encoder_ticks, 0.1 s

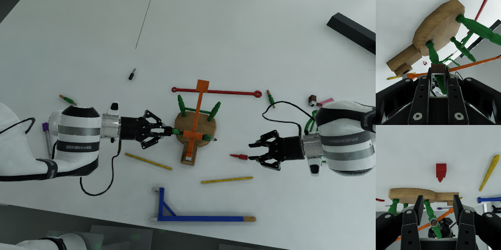R joints 16 1 -10 -147 74 125 39, 413 -193 63, 1 78 -62, -100 3 1, 45. L joints -4 -1 -15 -150 -105 125 11, 433 115 103, 25 -89 -39, 78 -5 62, 22. Camera 140 8 756, 45 5 -89, 14 -99 1
2226,2059,1938,371,2892,3473,2493,45,2001,2038,1874,339,851,3468,2168,22

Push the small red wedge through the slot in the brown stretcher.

2230,2067,1941,356,2911,3501,2470,46,2001,2038,1874,339,851,3468,2168,0
